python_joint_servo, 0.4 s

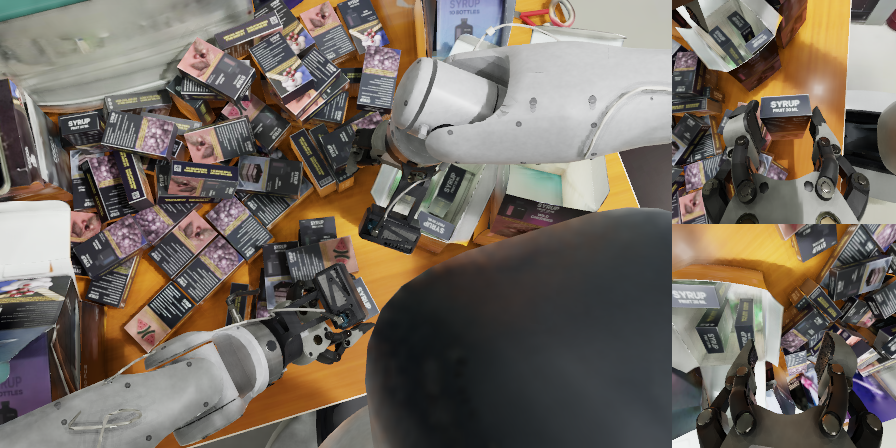R joints 15 -61 -24 -100 -67 -55 20, 402 -50 148, 10 20 -97, 51 83 22, 72. L joints 20 -26 21 -130 48 3 -10, 237 33 136, 22 -79 -58, -97 -21 -8, 56. Camera 165 76 1022, 20 -5 -98, -26 -97 0
right.servo_j([0.263, -1.059, -0.421, -1.749, -1.172, -0.955, 0.354])
right.gripper.move(0.072)
left.servo_j([0.355, -0.461, 0.365, -2.270, 0.840, 0.046, -0.168])
left.gripper.move(0.056)

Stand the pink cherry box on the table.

right.servo_j([0.380, -1.417, -0.620, -1.483, -1.936, -0.736, -0.464])
left.servo_j([0.639, -0.642, 0.392, -1.981, 0.879, 0.228, 0.287])
left.gripper.move(0.050)
